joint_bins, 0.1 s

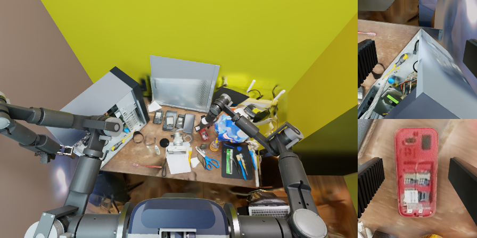R joints -27 79 28 -69 54 91 26, 558 -146 40, 14 7 -99, 38 -93 -1, 61. L joints -11 102 -116 -101 134 149 -60, 262 477 406, -1 -2 -100, -2 100 -2, 75. Camera 38 -2 1213, 45 1 -89, 1 -100 0

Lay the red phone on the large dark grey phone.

127 128 127 128 127 126 128 209 128 128 128 128 128 128 128 255
